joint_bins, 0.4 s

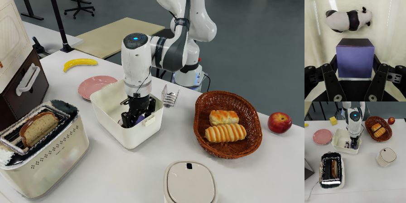R joints -1 16 11 -113 -5 129 114, 595 105 44, 0 0 -100, -98 20 0, 69. Camera 1011 460 626, -62 -44 -65, -58 81 0

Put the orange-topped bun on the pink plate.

128 128 128 128 128 128 128 195
